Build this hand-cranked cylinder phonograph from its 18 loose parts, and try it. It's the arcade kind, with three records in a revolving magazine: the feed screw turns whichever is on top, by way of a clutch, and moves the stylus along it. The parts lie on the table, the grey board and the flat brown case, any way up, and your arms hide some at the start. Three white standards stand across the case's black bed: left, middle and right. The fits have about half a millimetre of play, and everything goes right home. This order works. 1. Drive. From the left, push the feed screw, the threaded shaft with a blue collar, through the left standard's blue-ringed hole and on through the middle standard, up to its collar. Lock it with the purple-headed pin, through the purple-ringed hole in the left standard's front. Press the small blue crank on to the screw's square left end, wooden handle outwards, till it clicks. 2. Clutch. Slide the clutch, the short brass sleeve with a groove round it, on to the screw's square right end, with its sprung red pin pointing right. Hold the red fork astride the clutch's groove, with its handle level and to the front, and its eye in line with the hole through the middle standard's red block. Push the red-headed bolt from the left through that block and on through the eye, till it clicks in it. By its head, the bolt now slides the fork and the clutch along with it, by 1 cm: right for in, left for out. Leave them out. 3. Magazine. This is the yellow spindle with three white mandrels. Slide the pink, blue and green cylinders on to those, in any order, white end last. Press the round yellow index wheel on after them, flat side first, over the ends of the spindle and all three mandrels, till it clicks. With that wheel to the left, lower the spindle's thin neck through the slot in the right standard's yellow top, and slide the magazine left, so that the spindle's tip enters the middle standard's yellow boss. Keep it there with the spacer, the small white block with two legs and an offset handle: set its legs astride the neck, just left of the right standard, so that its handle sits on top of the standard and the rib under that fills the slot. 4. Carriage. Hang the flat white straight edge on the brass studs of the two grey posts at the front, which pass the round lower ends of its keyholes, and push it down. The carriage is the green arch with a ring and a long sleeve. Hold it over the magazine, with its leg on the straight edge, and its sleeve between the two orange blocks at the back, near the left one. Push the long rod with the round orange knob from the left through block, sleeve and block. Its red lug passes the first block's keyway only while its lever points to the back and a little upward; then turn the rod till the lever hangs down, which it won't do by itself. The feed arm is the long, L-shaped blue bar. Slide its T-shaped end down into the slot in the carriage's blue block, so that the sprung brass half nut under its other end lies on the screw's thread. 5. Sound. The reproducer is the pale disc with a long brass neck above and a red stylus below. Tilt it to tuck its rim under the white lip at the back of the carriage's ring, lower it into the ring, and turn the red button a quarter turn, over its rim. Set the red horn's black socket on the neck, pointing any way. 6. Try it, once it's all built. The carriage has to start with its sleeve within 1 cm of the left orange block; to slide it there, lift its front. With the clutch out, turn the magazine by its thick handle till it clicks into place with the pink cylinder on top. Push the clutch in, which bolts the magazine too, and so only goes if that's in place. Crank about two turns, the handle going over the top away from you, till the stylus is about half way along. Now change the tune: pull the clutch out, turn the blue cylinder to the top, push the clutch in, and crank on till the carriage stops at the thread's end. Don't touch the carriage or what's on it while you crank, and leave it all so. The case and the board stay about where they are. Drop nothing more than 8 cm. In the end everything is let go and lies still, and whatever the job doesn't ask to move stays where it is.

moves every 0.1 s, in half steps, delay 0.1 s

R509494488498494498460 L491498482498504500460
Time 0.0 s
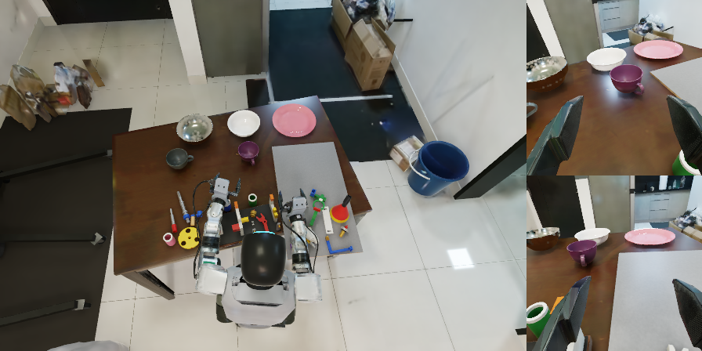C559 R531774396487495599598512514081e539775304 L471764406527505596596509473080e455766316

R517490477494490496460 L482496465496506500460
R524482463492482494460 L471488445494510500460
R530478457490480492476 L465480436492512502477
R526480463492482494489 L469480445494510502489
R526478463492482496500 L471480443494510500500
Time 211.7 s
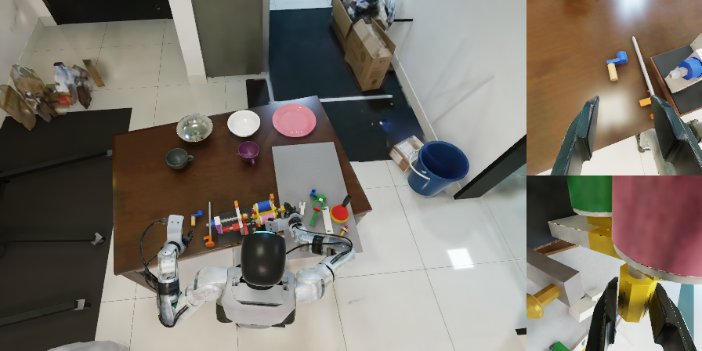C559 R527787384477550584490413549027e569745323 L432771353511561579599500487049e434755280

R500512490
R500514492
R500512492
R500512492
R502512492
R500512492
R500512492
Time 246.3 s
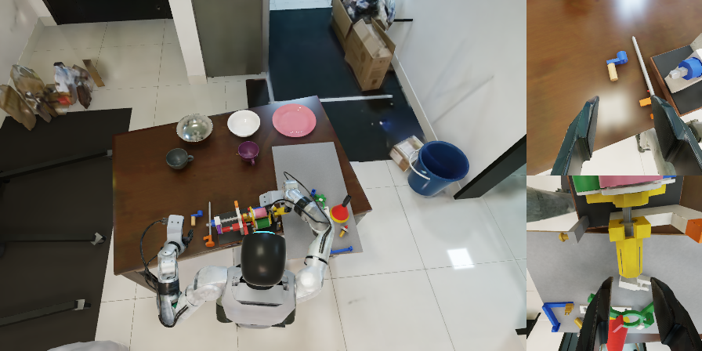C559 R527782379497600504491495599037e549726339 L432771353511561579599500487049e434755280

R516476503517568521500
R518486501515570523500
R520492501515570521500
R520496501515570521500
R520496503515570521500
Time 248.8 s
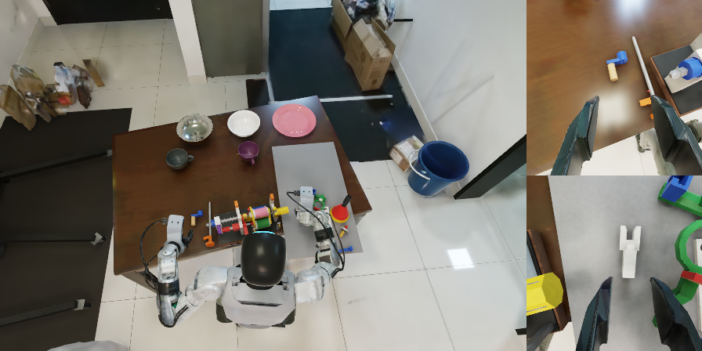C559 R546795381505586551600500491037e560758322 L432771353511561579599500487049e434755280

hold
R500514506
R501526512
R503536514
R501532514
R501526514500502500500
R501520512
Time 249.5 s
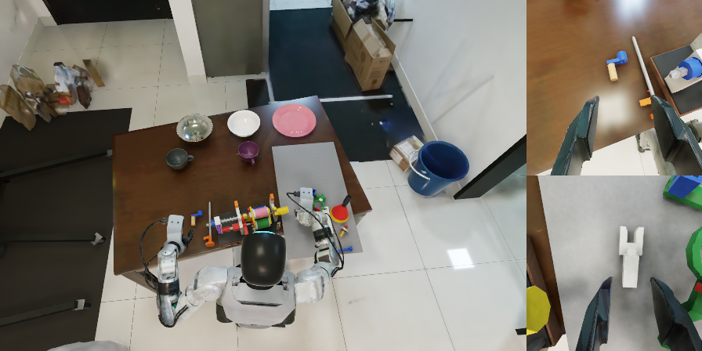C559 R546800383504586550600501490037e560759322 L432771353511561579599500487049e434755280

R498516510
R498514510
R498514510
R498514510
R498508508
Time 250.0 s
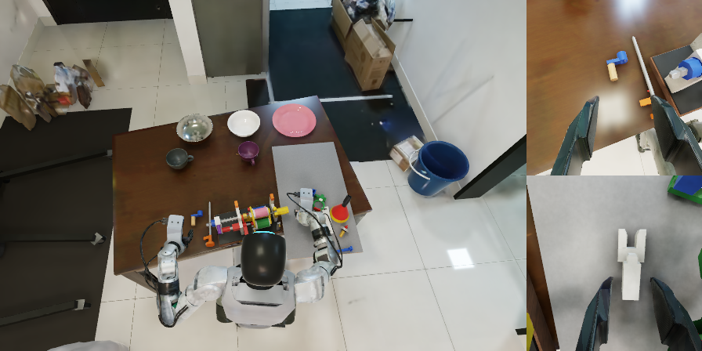C559 R546805384504587550599501489037e559759323 L432771353511561579599500487049e434755280

R498502506
R498500506
R496500504
hold
hold
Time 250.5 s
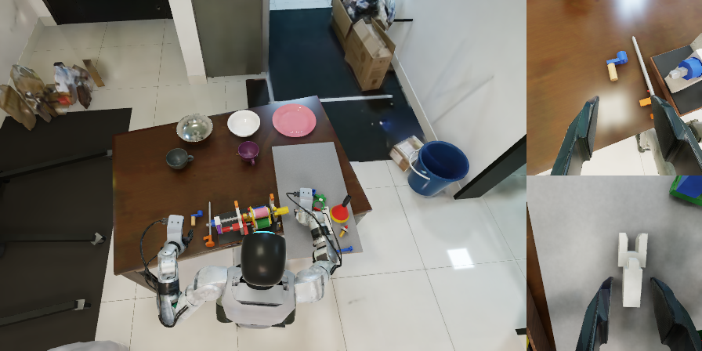C559 R546805385505586550599501489037e558759323 L432771353511561579599500487049e434755280

R498500500502498500470
R498500500502498500470
R498498500500498500483
R502502498498500498493
R502502498498500500493
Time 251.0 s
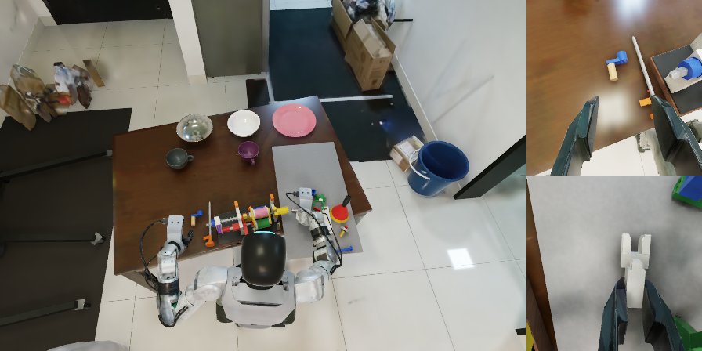C559 R546805385504586551600501490013e558759323 L432771353511561579599500487049e434755280

R500500500500500500493
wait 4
R508484494
R513466487
R496466462
R477476445
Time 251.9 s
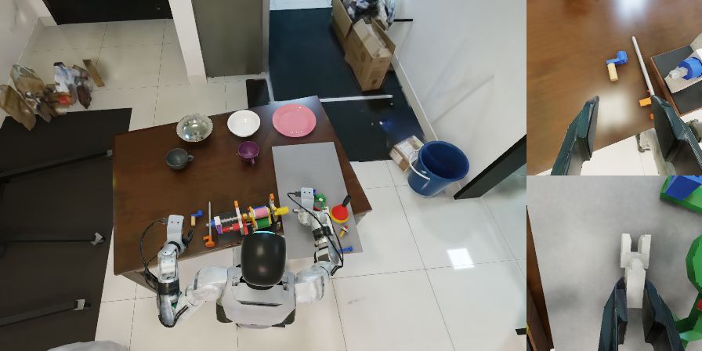C559 R548803383506586550599499490013e560759322 L432771353511561579599500487049e434755280

R476484455
R476484467
R476494467
R474500465
R479498473
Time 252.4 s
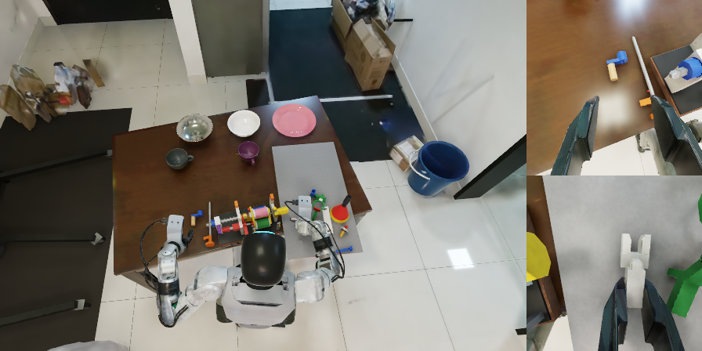C559 R544801373506586550600499491013e561764315 L432771353511561579599500487049e434755280

R483498481
R487498483
R487500485
R487500485
R487502485
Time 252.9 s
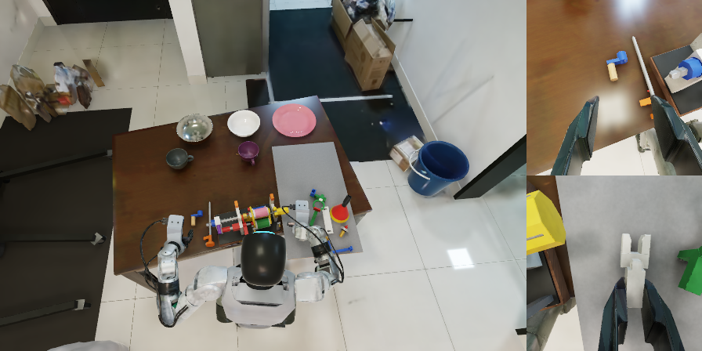C559 R541801369506586551600499491013e560766311 L432771353511561579599500487049e434755280

R487502483
R489502484
R492500490
R494500494e490508496
R494502494e490508496
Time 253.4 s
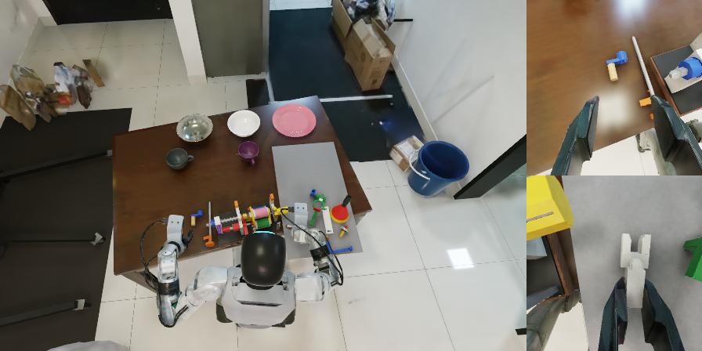C559 R540801367505586551600500491013e560767309 L432771353511561579599500487049e434755280

R498502496
R504500498
hold
hold
hold
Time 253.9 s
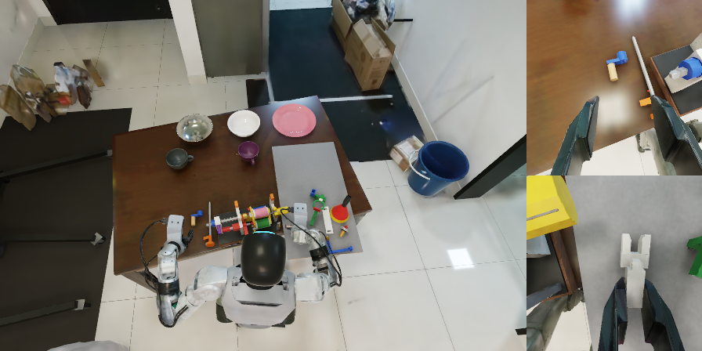C559 R539801366504586551600501491013e559768309 L432771353511561579599500487049e434755280

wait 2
R500504500
R500508500
R500512500
R500514500498502500490
R500514498
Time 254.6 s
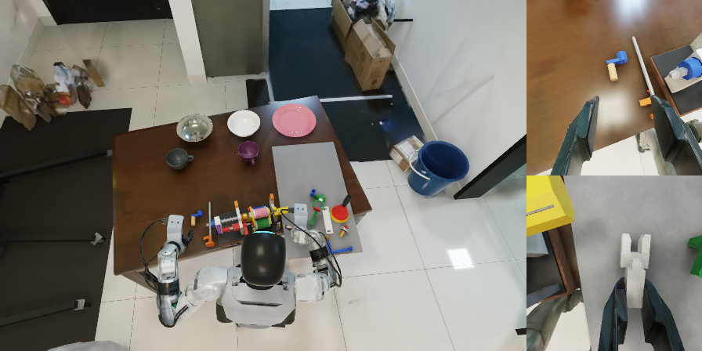C559 R539802366504586551600501490013e558768309 L432771353511561579599500487049e434755280

R500514498498500498490
R500514498
R500514500
R500512498
R498508498
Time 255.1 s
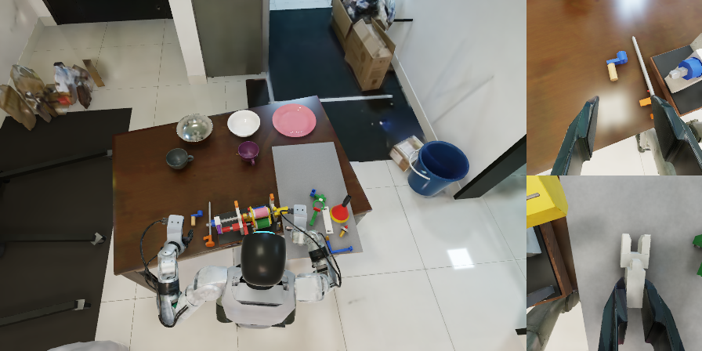C559 R539805366505586551600500490013e558769308 L432771353511561579599500487049e434755280

R498506498
hold
hold
hold
hold
hold
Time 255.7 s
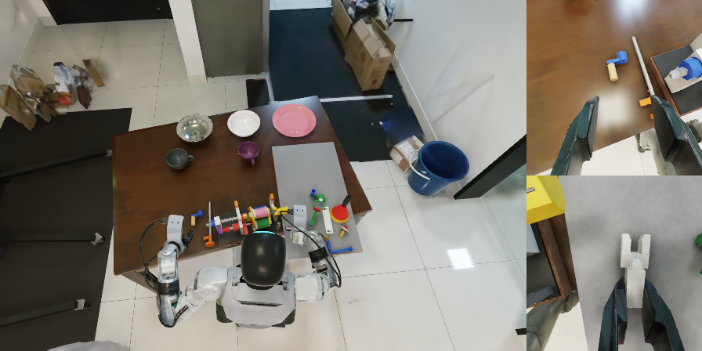C559 R539805366505586551599500490013e558769308 L432771353511561579599500487049e434755280

R500500500
hold
R500500500500500500517
R500500500500500500517
R500500500500500500513
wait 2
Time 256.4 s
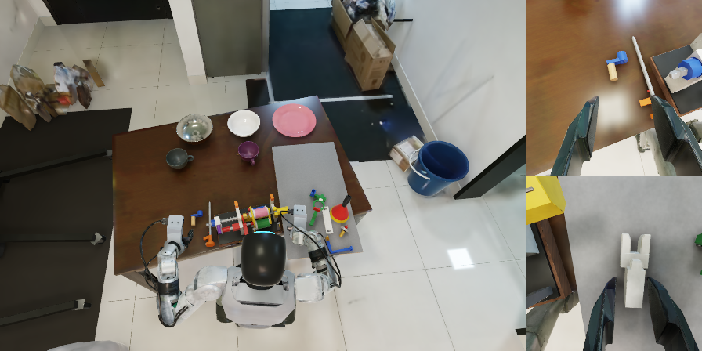C559 R539805366506586551599500490029e558769308 L432771353511561579599500487049e434755280

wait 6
R500498500506500500500
R500498500510500500500
R500494500518500497500
R500494500522500497500
R500492502526500497500
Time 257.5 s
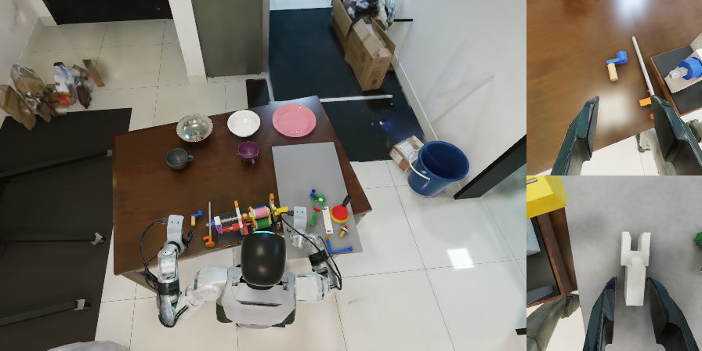C559 R539805366506583556599500489029e559770305 L432771353511561579599500487049e434755280

R502492504528500497500
R502490506528500497500
R502488506528500497500
R500488506528500497500
R500486506530500497500
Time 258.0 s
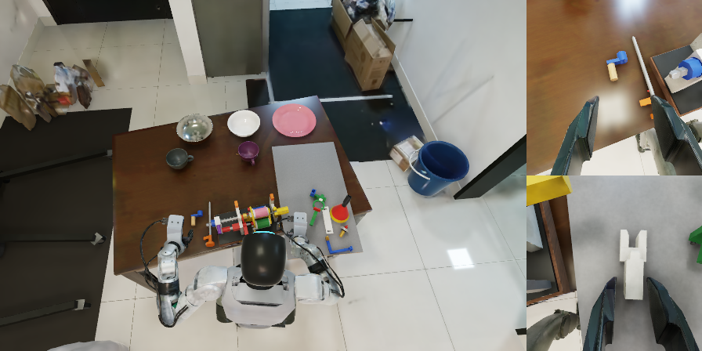C559 R539805365507572569599501489029e560771297 L432771353511561579599500487049e434755280

R500486504530498497500
R500486504530498497500
R500486504528500497500
R500488504528500497500
R500494504520500497500
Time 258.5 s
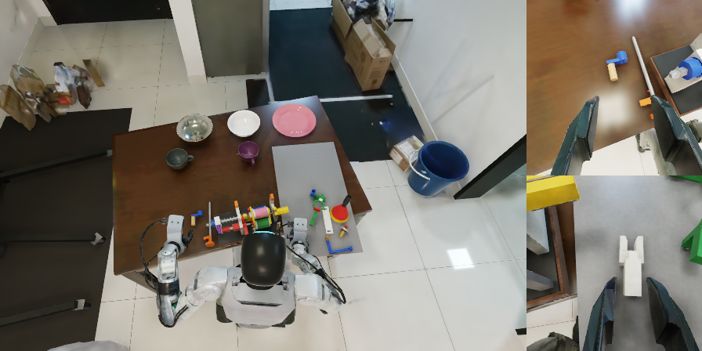C559 R540804366508557582599502489029e560771290 L432771353511561579599500487049e434755280

R500498506516500497500
R500498504508500498500
hold
hold
hold
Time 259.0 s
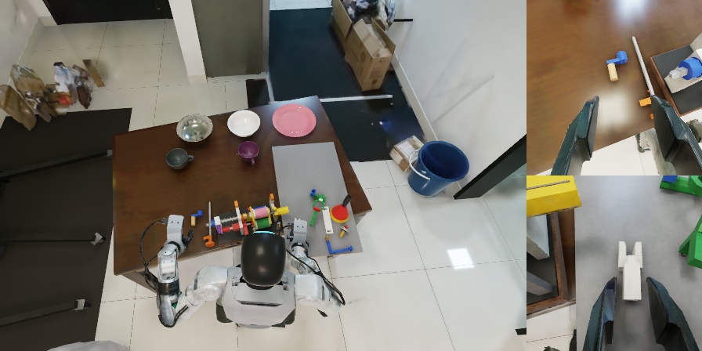C559 R540803367509550586599502489029e559771289 L432771353511561579599500487049e434755280

R498500498502498500477
R498500498502498500477
R500500500500500500488
R502500500500500498493
R502500500500500500493
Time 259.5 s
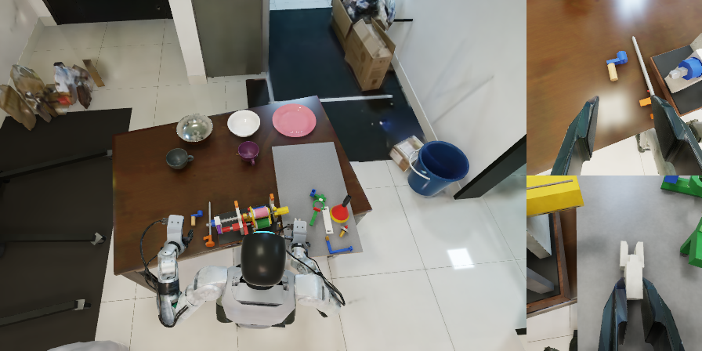C559 R539803366508549587599502490013e559771288 L432771353511561579599500487049e434755280

R500500500500500500493
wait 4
R500480500
R500462500
R497438516507498488490
R494426534515496475490
R490420550524492461490
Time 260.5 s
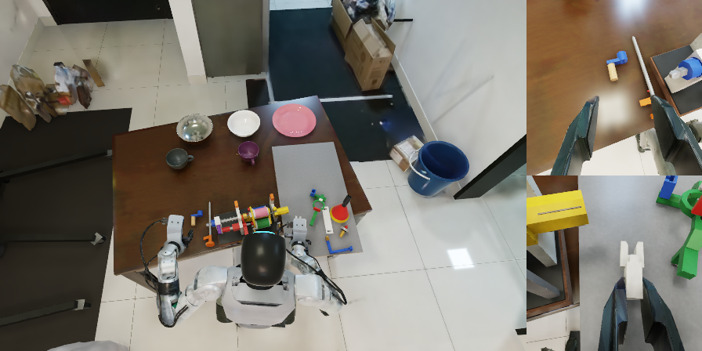C559 R539796368510547588599497490013e560770291 L432771353511561579599500487049e434755280

R489420557530490449490
R485418557535490442490
R480418553539490442490
R476418547541488442490
R472414545544488444490
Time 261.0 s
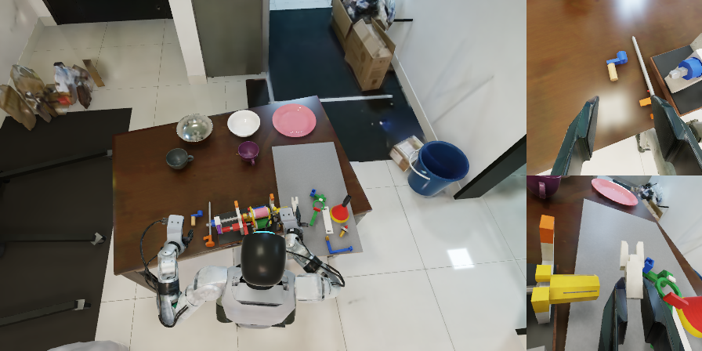C559 R535778381514518597592462494013e560768304 L432771353511561579599500487049e434755280

R466410540546488446490
R461408534548488448490
R457408524550488448490
R453408518552486450490
R446410510554484452490
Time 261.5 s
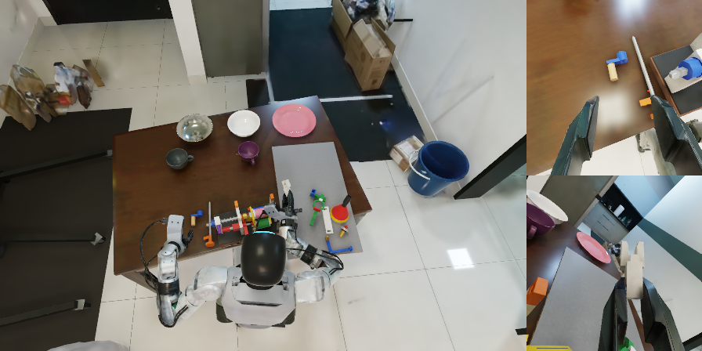C559 R527759388502480598572432485013e560763315 L432771353511561579599500487049e434755280

R444414505554484454490e494478534
R440420495554482454490e493478530
R438422491554482454490
R435428483554480454490
R437436481554480456490
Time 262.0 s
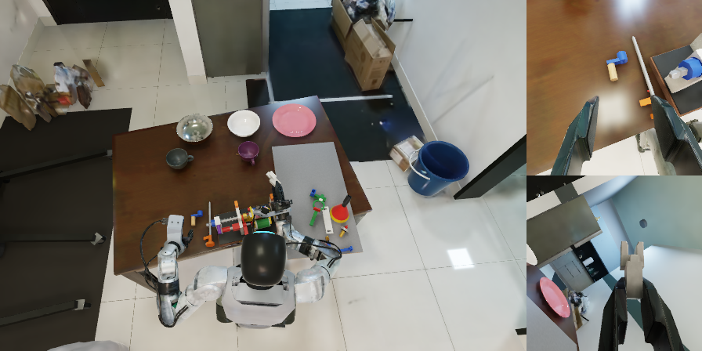C559 R515743389479451584551421466013e559758322 L432771353511561579599500487049e434755280

R439448475554478456490
R439454471554478456490
R442464467554478456490
R444470464554478456490
R450482464552478456490
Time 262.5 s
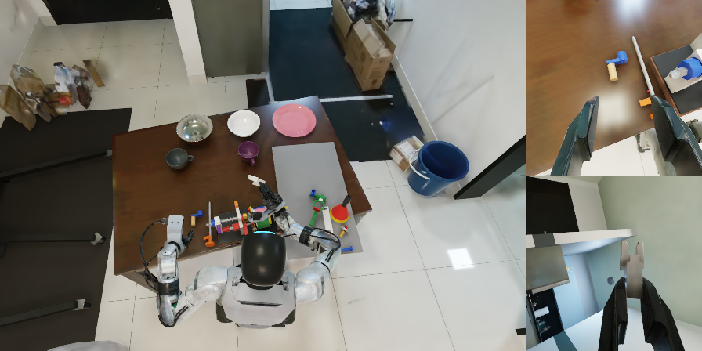C559 R500733382446436555532424443013e559751329 L432771353511561579599500487049e434755280

R454490464552478456490
R460500466550476454490
R466506467550476454490
R475516471548478454490
R481522475548478454490
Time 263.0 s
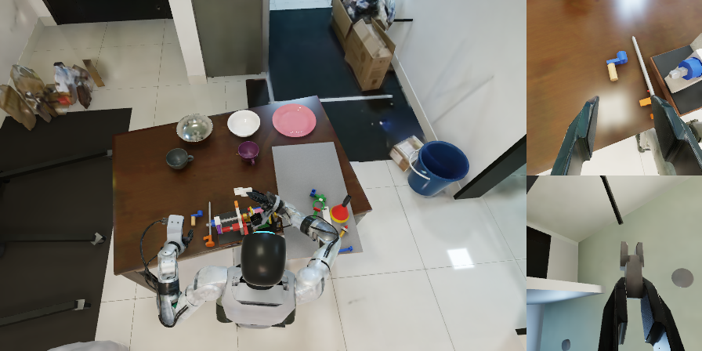C559 R488734372415449514521442421013e557742334 L432771353511561579599500487049e434755280

R487528481548478452490
R493532484546478450490
R504536492544480448490
R512540497544482448490
R522540507544484448490
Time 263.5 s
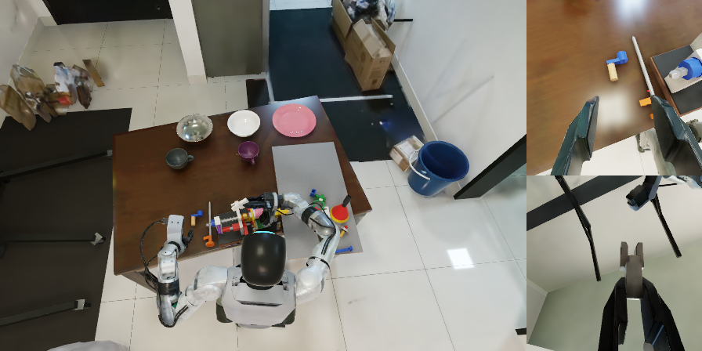C559 R486744366402486484520463409013e555734337 L432771353511561579599500487049e434755280

R531540513542484448490
R541538522542486446490
R547536528542488444490
R558532535539490442490
R566528541539492440490
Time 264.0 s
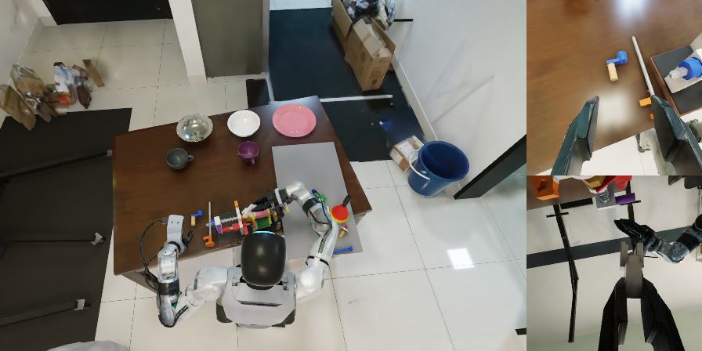C559 R494756366410534472523481405013e552727338 L432771353511561579599500487049e434755280

R576520549537496440490
R582514552537498442490
R578510551534500448490
R572510547532500453490
R546516536523502471490
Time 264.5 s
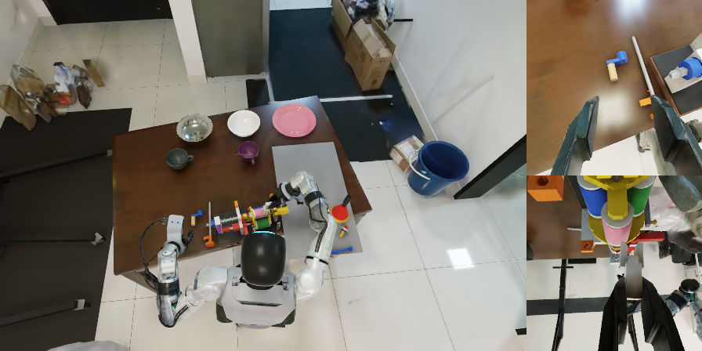C559 R509764373436574479524493403013e549721339 L432771353511561579599500487049e434755280

R521522527515502487490
R505510522512504497490
R503494520510504500490e492490500
R503490516508506500490e492486500
R503488518506506502490
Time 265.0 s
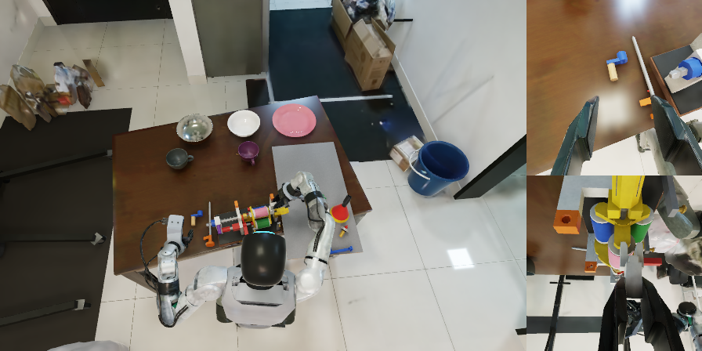C559 R513768375444581482526496403013e548721339 L432771353511561579599500487049e434755280

R505490516506506502490
R505490516506506500490
R503490516506506500490
R503490514506506500490
R503490512
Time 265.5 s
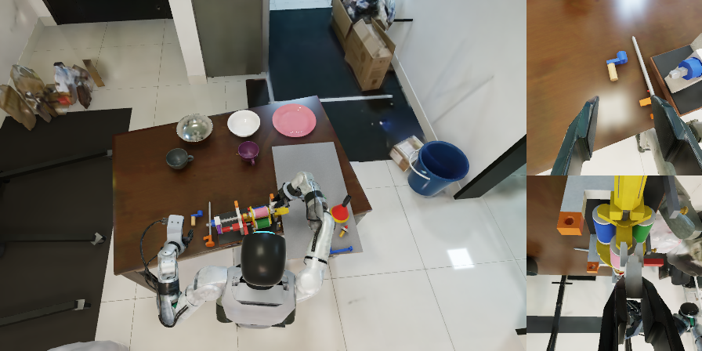C559 R514768376444581484524497403013e548721339 L432771353511561579599500487049e434755280

R498490506
R496490502
R496492502
R496494500
hold
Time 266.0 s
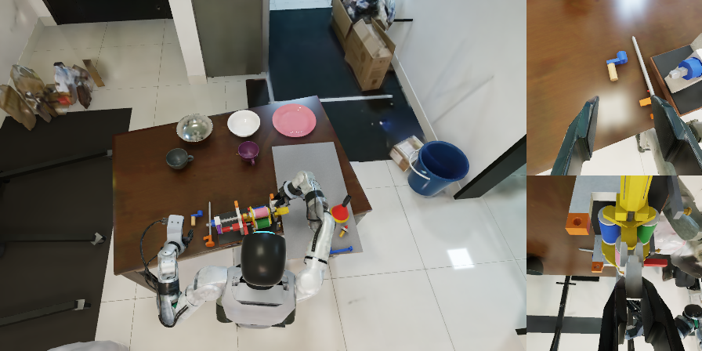C559 R514768377444582486522499403013e548720339 L432771353511561579599500487049e434755280

hold
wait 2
R500504500500498498490
R500508502502498496490
R500512502
R504520500
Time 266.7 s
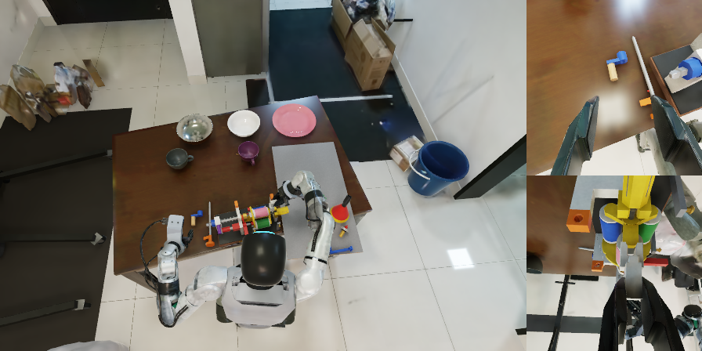C559 R513767377444582486523500403013e547720339 L432771353511561579599500487049e434755280

R506524498
R506528498
R506528498
R506532498
R506538498498502494490
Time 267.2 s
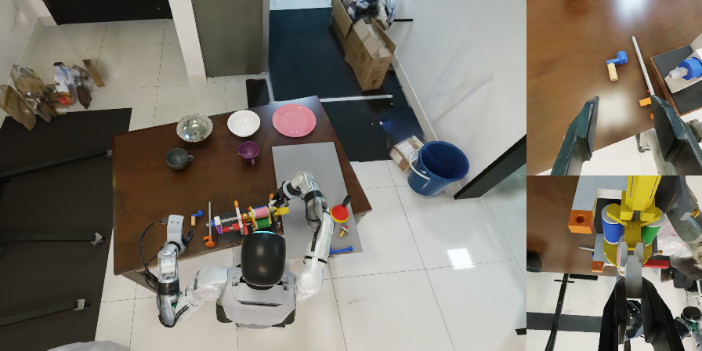C559 R513768377443581487524502403013e547721340 L432771353511561579599500487049e434755280

R506544498496502494490
R508548496496502494490
R509552488492500492490
R509554476486496491490
R509550482488498493490
